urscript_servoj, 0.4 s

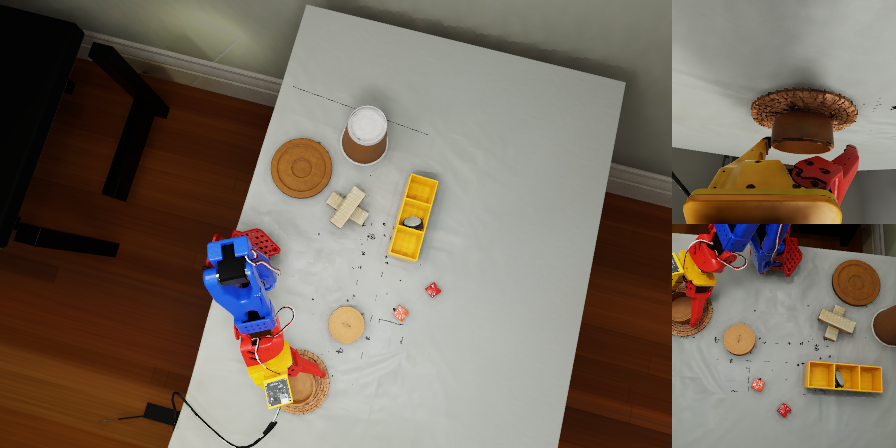R joints 64 -17 76 -16 99, 98 -187 33, 32 -65 -69, 86 50 -7, 71. Camera 136 -7 800, -4 13 -99, 97 26 0
servoj([1.1139, -0.2883, 1.3220, -0.2818, 1.7200])
rq_move(97)

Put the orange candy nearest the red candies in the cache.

servoj([1.1190, -0.5290, 1.2711, 0.0091, 1.7146])
